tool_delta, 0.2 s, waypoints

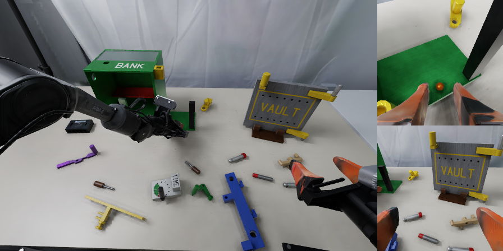R 267 300 191, -9 25 96, 100 6 8, 100. L -46 450 465, 42 61 67, 85 0 -53, 28. Camera 481, 0 70 72, 100 0 0

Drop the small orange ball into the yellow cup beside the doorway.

R500500500 L502500509501500500499
